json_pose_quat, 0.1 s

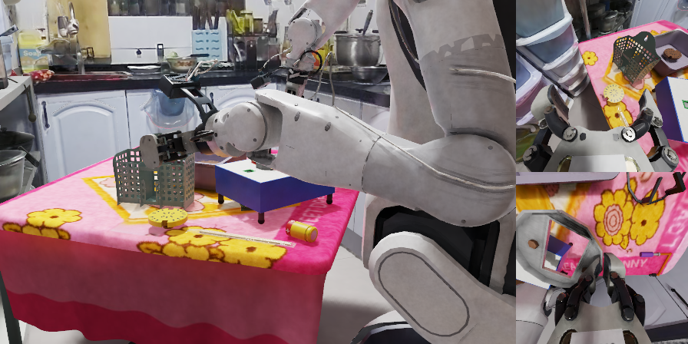R 491 -286 163, 19 4 -98, 23 -97 1, 3. L 454 247 193, 95 -13 -29, -13 -99 0, 126. Camera -159 890 395, 52 -81 -28, -84 -54 0
{"right": {"position": [0.491, -0.286, 0.163], "rotation": [0.009, -0.989, -0.114, -0.098], "gripper": 0.003}, "left": {"position": [0.454, 0.247, 0.193], "rotation": [0.039, 0.800, -0.054, 0.597], "gripper": 0.126}}

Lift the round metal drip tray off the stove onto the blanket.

{"right": {"position": [0.505, -0.320, 0.155], "rotation": [0.006, -0.989, -0.113, -0.100], "gripper": 0.000}}
